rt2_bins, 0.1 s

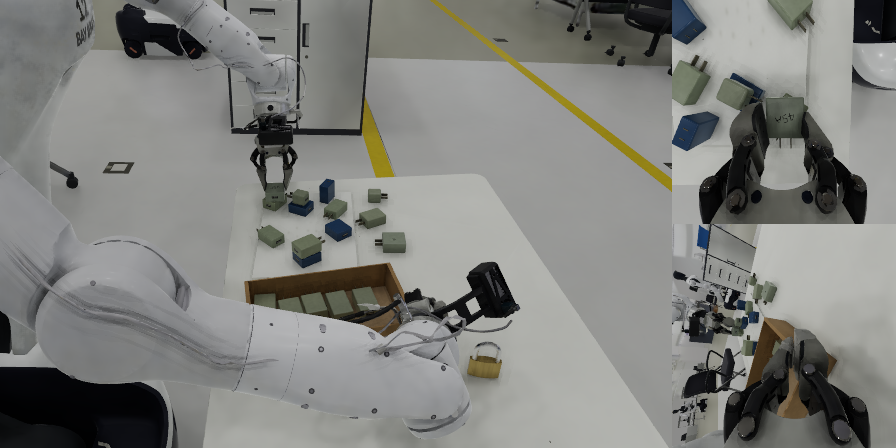R 543 -86 72, 28 88 -39, 38 -47 -79, 0. L 327 340 52, -2 -57 -82, -100 3 0, 42. Camera 344 -656 612, 10 83 -55, 99 -12 0

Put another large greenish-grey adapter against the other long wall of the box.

0 128 128 128 128 128 128 255 129 127 129 127 127 128 200
